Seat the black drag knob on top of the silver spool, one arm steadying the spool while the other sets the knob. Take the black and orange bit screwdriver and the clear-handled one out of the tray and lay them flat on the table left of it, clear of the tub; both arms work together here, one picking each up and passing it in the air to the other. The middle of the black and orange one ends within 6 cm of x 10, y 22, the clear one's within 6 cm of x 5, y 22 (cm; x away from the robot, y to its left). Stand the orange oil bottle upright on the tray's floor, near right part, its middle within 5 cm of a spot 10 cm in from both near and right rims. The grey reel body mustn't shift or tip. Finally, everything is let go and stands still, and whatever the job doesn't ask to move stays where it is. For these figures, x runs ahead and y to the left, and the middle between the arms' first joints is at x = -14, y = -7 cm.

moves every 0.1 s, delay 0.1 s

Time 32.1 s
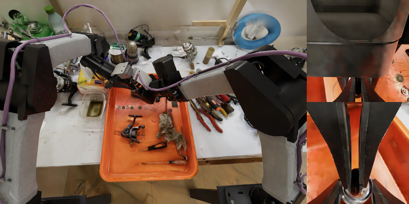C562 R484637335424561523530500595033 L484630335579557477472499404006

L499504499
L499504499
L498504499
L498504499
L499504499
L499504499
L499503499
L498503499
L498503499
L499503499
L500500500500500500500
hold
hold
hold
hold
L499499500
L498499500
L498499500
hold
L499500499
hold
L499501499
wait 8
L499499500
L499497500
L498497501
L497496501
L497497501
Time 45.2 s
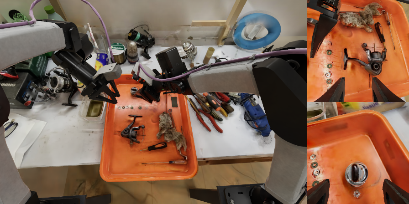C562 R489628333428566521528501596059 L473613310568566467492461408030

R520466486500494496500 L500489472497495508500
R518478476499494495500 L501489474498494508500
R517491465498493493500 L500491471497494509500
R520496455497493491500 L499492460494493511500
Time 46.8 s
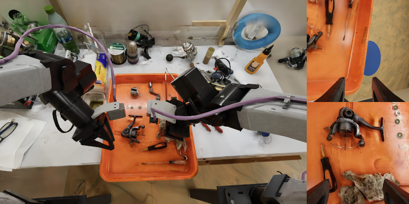C562 R510620291448586505508499600059 L475608274557569455518437425030

R522504456499496490500 L498498500504499501500
R521510459498497490488 L499498500504500501500
R520513465498498490488
R518515472498499491493
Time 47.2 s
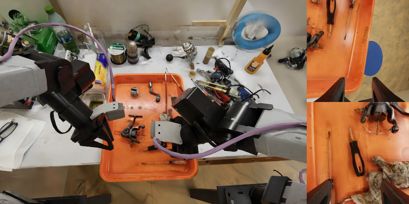C562 R515622277456590502500498600051 L475608274556571458520439423030

R516513478498500492500
R511507486499500495500
R508506490500501497482
R507506492500500497482
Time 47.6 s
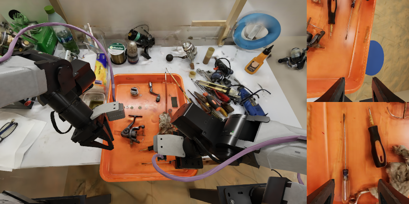C562 R519627271463593499498500600044 L475608274556572458520440423030

R506507491500500498491
R504506493500500498500
R504507494
R503507494
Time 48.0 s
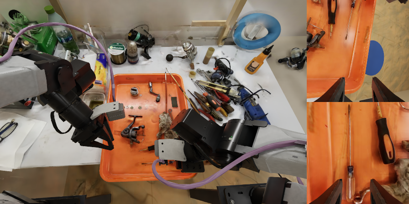C562 R521629269466594499497500600030 L475608274556572458520440423030

R503508494500500499500
R502506495
R501503497
R501502498
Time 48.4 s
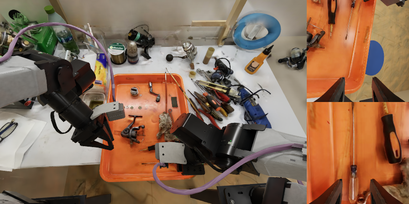C562 R521631268467594499496499600030 L475608274556572458520440423030

R502503498
R502503497
R502503497
R502502497
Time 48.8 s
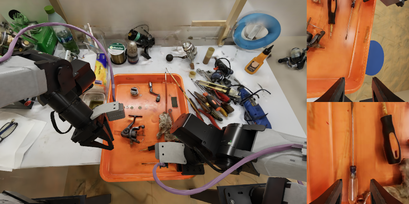C562 R521631268467594499496499600030 L475608274556572458520440423030

hold
hold
hold
hold
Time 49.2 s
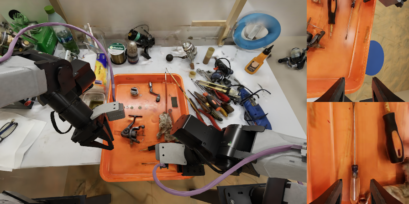C562 R522631267467594499497500600030 L475608274556572458520440423030

R498506499
R497512498499500499500
R497511498
R496510499
R495508501
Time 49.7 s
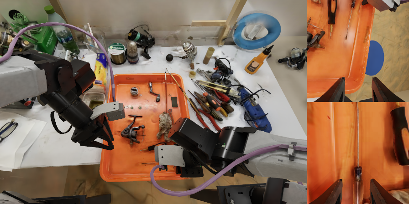C562 R522635266469595498497501600030 L475608274556572458520440423030

R495507501
R497507502
R497506502
R497506502
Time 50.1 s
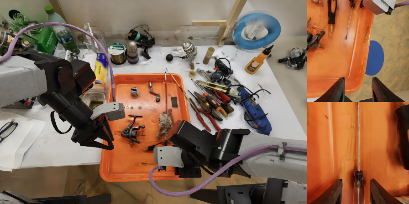C562 R521637266469595498497501600030 L475608274556572458520440423030

R498507502
R498507502
R497506502
R497504502
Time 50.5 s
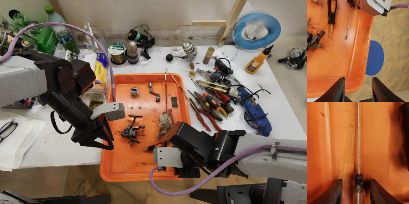C562 R521640266469595498497501600030 L475608274556572458520440423030

R498503501
R500503500
R501503500
R502503499
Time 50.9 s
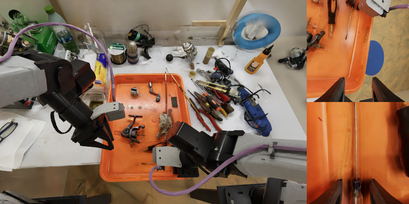C562 R520640266467594499497500600030 L475608274556572458520440423030

R502503499
R502503499
R502502499
R502501499
R502500499
R502501499
R502501499
R502500499500500499470
R502501499500500499470
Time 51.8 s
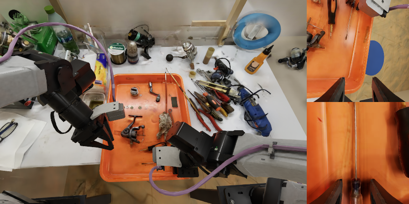C562 R520640267467594499497500600021 L475608274556572458520440422030

R503499499499500499488
R503499499499500499490
R503499499499500499490
R503499499499500499490
R503499499
R503499498
R503489498
R502479498
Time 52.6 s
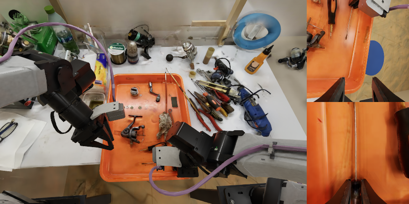C562 R520640266467594499497500600011 L475608274556572458520440422030

R496468501505498501490
R488459505512497503490
R481455509520496505490
R478455511524495505490
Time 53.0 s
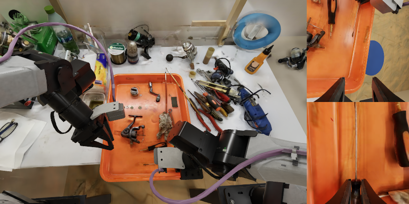C562 R521632265469595501494496600011 L475608274556572458520440422030

R473460516527496505490
R469463520528497506490
R462469523530497507490
R456473525530496508490
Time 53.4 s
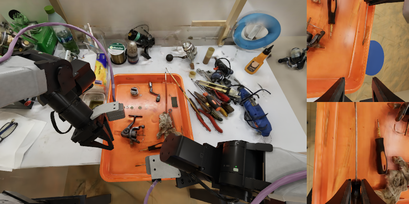C562 R515623266466592519486475596011 L475608274556572458520440422030

R461478523524498508490
R461478523522498509490
R461476522521498510490
R459476519521497510490
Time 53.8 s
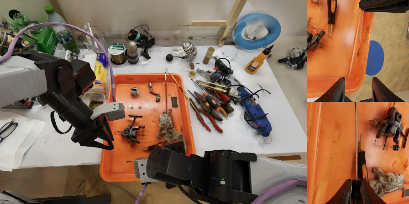C562 R507622270464586537481455587011 L475608274556572458520440422030

R463477516518497510490
R466477515516498510490
R469477514514498510490
R470477513513498509490
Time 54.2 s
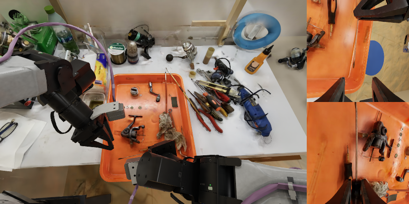C562 R502621272462581545479445581011 L475608274556572458520440422030

R472478511512498509490
R473478511511499509490
R473479510511499509490
R473479510511499509490
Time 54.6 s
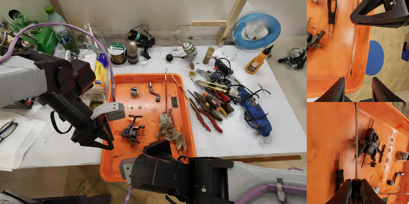C562 R498620273460577550478439576011 L475608274556572458520440422030

R476480508509499509490
R479480507507500508490
R481480507506500508490
R482481506505500508490
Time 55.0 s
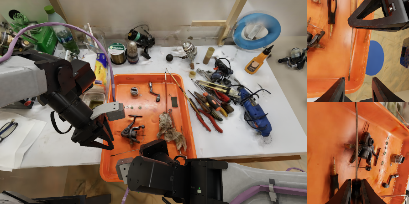C562 R496620274458574552478436573011 L475608274556572458520440422030

R484483505505500508490
R484483505504500508490
R486485504504501507490
R489488503503501505490
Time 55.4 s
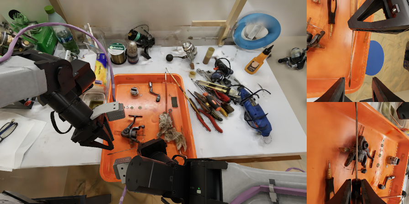C562 R494617275456572554480433572011 L475608274556572458520440423030

R495494502502500503490
hold
R502502500
R503503500
